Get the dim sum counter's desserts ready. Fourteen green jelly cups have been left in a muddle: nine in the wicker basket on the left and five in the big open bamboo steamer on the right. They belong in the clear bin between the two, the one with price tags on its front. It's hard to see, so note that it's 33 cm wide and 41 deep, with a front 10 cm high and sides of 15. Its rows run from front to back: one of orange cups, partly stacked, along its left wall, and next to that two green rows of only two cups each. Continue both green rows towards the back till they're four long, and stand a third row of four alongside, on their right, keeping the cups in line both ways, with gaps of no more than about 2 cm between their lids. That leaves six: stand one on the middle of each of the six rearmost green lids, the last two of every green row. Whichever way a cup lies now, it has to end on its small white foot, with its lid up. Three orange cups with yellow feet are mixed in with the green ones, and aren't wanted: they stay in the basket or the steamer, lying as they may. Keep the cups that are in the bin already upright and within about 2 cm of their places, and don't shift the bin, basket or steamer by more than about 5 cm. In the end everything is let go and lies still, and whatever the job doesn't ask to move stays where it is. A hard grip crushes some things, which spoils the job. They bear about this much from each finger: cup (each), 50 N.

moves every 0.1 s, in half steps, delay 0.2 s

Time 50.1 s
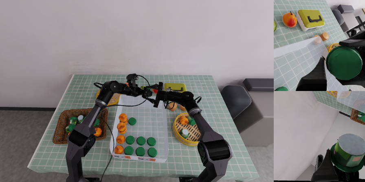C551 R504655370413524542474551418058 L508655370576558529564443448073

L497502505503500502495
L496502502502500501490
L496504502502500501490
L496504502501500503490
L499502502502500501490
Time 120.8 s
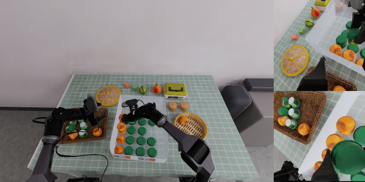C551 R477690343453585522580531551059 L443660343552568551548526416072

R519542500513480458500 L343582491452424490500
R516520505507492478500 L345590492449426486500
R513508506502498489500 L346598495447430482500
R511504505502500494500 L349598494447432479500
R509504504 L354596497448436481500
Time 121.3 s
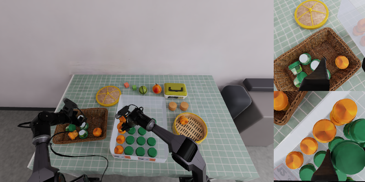C551 R479700341478594524573500568059 L409674343527581552587502451069

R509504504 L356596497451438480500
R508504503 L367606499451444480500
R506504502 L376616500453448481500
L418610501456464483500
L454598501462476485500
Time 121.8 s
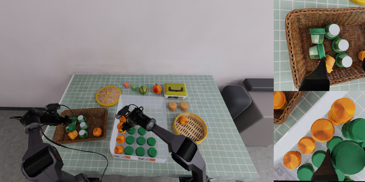C551 R480700342480595525573498568059 L379694345519592534598481497069

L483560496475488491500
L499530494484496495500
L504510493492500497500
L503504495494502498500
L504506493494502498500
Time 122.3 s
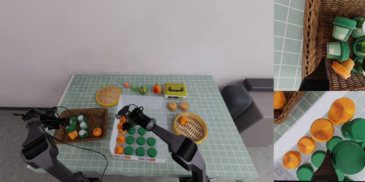C551 R480700342480595525573497568059 L370708346521595521596475516069

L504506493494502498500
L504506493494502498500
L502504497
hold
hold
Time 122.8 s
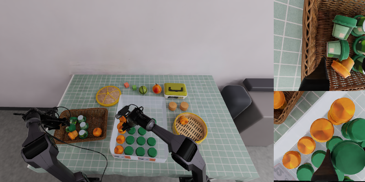C551 R480700342480595525573497568059 L370709345522596518596475516069

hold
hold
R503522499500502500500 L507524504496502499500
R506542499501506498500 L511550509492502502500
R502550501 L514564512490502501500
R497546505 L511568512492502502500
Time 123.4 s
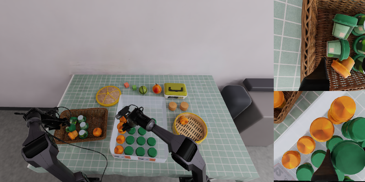C551 R481702341481595525573497568059 L371710345523596516596475515069

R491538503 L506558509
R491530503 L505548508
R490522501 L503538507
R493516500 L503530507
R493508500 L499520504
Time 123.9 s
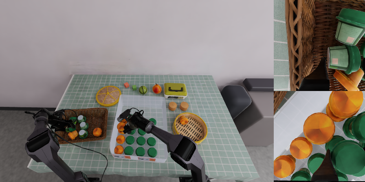C551 R482711342482595525575496566059 L374722346524597510596475515069

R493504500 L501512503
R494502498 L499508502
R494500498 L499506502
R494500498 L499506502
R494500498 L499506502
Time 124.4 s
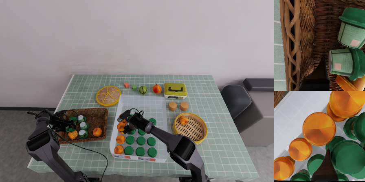C551 R482712342482595526575496566059 L374724347523597510596476515069

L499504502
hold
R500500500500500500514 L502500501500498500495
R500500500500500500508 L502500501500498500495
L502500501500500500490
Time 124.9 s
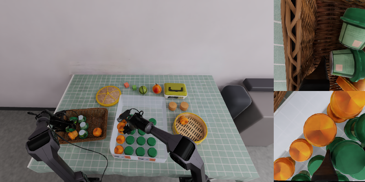C551 R481712342482595526575496566061 L374725347522597511596476515068

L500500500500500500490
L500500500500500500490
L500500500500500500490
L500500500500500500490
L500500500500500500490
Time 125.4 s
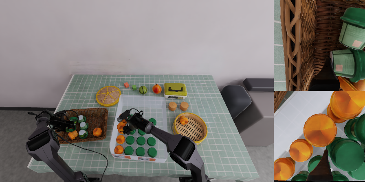C551 R481712342481595526575496566067 L374725347522597511596476515052

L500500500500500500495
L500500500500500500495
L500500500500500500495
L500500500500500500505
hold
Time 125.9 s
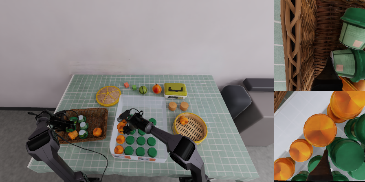C551 R481712342481595526575496566067 L374725347522597511596476515050

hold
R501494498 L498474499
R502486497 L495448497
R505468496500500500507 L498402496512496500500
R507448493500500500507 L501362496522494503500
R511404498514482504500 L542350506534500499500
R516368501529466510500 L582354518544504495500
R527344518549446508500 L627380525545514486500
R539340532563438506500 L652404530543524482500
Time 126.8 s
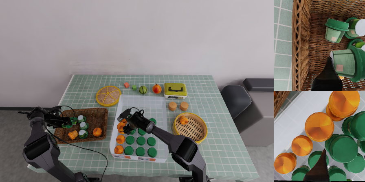C551 R482705341480594527573495569073 L377706348521595523596475514050

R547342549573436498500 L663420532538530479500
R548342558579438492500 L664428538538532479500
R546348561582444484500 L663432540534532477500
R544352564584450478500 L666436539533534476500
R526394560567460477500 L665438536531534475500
